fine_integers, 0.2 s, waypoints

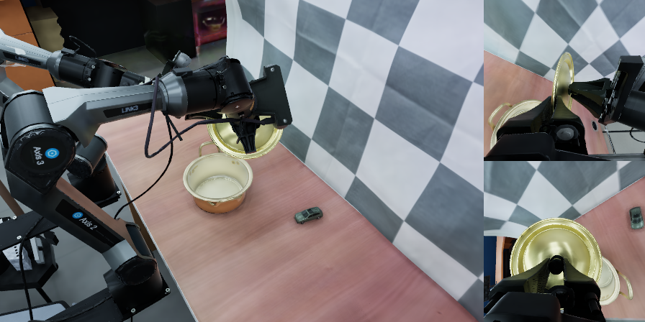R 312 -45 228, 48 50 -72, -22 -73 -65, 23. L 266 10 225, 82 -37 -44, 1 -75 66, 9. Camera -15 -541 645, 40 63 -67, 85 -53 0
31193,-4520,22837,-23914,5067,-5260,2309,26604,993,22517,21966,4408,11392,875

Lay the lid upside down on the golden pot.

31193,-4520,22837,-23925,5033,-5350,5008,26661,1277,22378,22061,4527,11432,0
